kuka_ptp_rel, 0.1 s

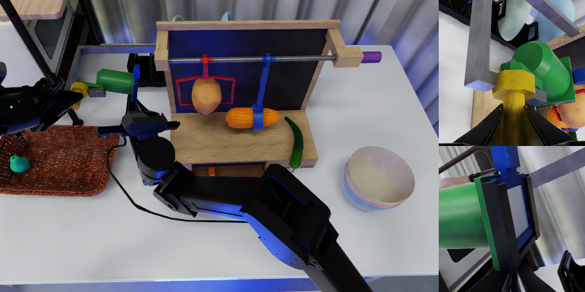R joints 56 136 91 61 33 16, 439 162 212, 91 34 22, 41 -82 -41, 0. L joints 5 74 71 -32 33 -33, 379 243 274, 72 -48 -50, 2 -70 71, 15. Camera -4 -4 699, 55 -4 -84, -3 -100 3

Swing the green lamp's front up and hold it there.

R: PTP_REL {A1 0.12, A2 -0.19, A3 -0.25, A4 -0.01, A5 0.06, A6 0.04}
R: GRIP(0.4)
L: PTP_REL {A1 0.08, A2 0.01, A3 -0.05, A4 0.01, A5 0.07, A6 0.06}
L: GRIP(0.0)
